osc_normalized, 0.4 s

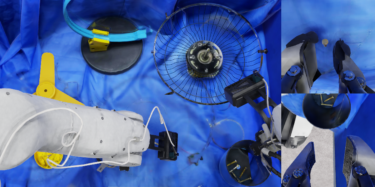R 291 -249 254, 0 0 -100, 43 -90 1, 35. L 306 35 18, 0 0 -100, -100 9 0, 16. Camera 186 4 1022, 27 -1 -96, -3 -100 0

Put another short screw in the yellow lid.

[0.000, 0.000, 0.000, 0.000, 0.000, 0.000, 0.42, 0.004, 0.000, -0.036, 0.005, -0.002, 0.004, 1.00]
